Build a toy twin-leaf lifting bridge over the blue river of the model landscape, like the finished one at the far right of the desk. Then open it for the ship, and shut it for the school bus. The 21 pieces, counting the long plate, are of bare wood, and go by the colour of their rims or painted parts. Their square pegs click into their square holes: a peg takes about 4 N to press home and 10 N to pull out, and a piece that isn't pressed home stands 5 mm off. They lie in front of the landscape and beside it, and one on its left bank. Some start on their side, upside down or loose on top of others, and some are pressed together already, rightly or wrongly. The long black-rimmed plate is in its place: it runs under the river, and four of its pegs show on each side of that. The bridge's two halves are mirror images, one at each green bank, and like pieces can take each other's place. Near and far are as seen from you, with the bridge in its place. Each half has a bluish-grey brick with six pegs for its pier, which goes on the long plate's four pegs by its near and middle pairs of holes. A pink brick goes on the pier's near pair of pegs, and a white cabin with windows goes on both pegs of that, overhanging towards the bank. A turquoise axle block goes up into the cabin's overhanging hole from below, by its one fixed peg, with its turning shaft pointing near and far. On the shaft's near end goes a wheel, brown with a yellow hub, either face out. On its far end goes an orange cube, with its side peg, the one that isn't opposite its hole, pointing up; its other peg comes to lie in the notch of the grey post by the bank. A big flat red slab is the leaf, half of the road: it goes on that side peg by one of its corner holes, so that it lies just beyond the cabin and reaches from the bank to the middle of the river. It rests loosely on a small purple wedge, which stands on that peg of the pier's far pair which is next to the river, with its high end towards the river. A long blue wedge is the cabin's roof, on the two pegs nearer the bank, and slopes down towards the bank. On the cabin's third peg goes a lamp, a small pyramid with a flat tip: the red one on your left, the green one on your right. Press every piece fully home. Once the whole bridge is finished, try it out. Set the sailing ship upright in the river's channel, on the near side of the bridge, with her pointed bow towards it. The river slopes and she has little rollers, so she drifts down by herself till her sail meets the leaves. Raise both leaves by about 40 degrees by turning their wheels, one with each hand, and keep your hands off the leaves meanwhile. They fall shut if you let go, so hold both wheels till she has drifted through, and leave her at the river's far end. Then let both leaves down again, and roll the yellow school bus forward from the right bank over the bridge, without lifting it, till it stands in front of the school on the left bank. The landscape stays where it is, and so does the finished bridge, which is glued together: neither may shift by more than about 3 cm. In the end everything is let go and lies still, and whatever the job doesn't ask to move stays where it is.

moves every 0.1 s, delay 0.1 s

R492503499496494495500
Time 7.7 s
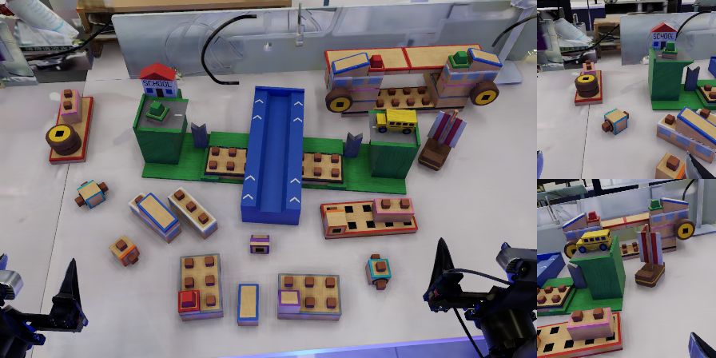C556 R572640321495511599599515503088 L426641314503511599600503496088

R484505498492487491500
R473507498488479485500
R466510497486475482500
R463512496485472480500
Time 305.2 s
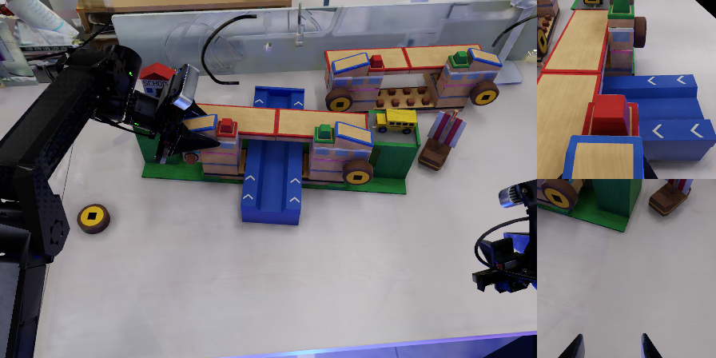C556 R576635320479570568596500529031 L481649373593537495494499400031

L499510499497500502490
L499510499497500502490
L499510499497499502490
L499510499497499502490
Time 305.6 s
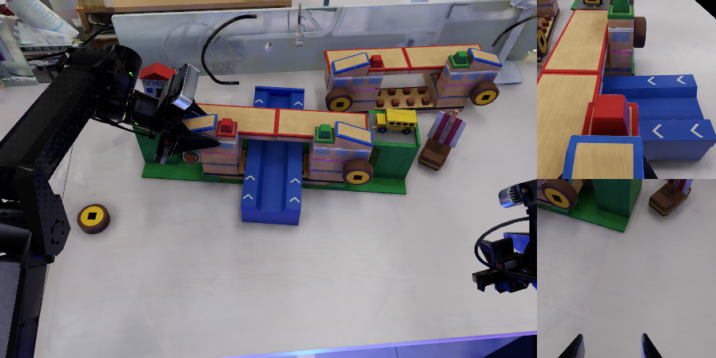C556 R576635320479570568596500529031 L481649374593537494494499400031

L499509499498500502490
L499509499498500503490
L499509499498500503490
L499508499498500503490
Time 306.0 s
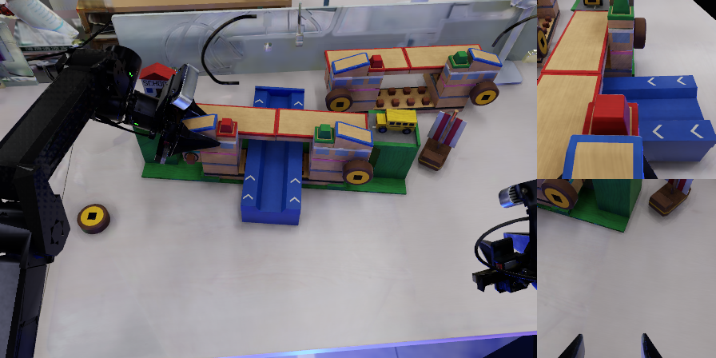C556 R576635320479570568596500529031 L481649374593537494494499400031

L499508499499500503490
L499507499
L499506499
L499506499
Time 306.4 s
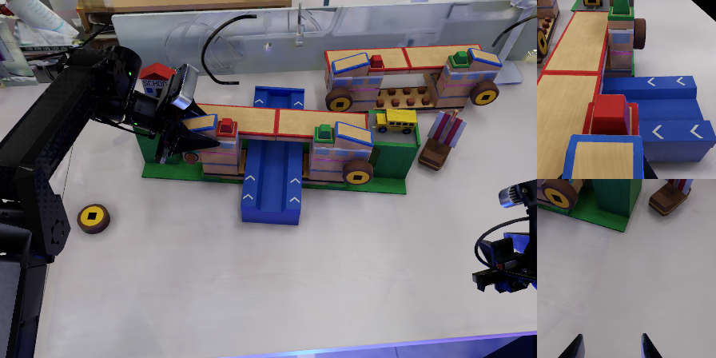C556 R576635320479570568596500529031 L481649374593536494494499400031

L499506499
L499504499499500502529
L499501499499500502529
L500499499499500501524
L500499502502499501506
L499499503
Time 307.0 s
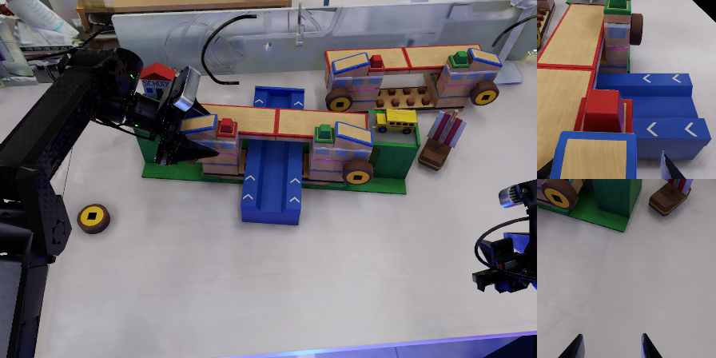C556 R576635320479570568596500529031 L482650372592537493494495400059

L499499503
L499498502
L499498502
L499498502
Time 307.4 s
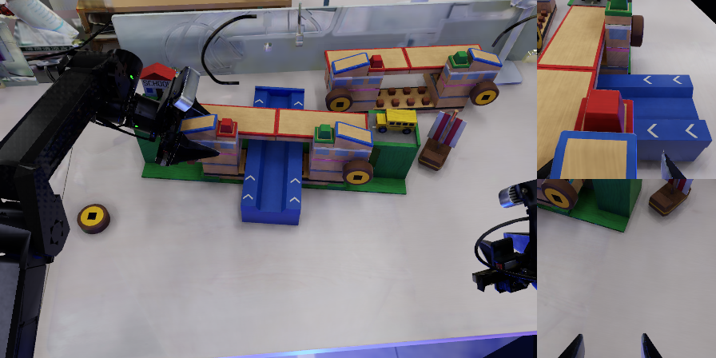C556 R576635320479570568596500529031 L482650373592538493495496400059

L499499502
hold
hold
hold
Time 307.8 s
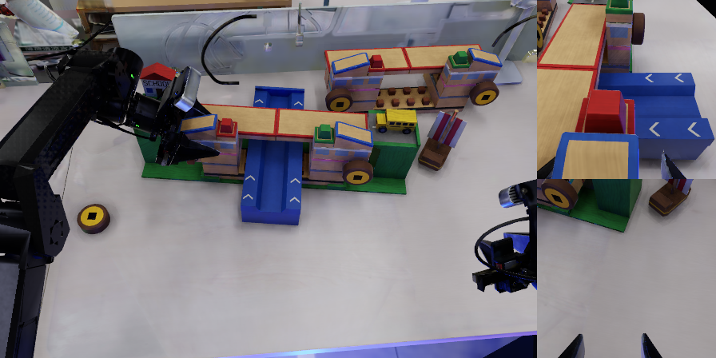C556 R576635320479570568596500529031 L482650373592539494495497400059

R505501513500495500500 L499483497500500500513
R510502526500490500500 L498468494500500501513
R513500541501484499500 L493456485500500503507
R514499548502481499500 L487450478500500505500
